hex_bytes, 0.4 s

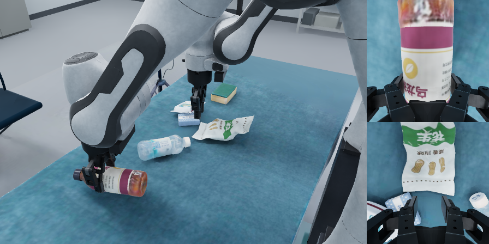R 48 534 867, 1 100 -1, -26 -1 -96, 36. L -202 564 587, 0 100 0, -24 1 -97, 61. Camera 621, 0 55 83, 100 0 0

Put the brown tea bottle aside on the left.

8768069397FA8027E493582F80584F7E8819805010
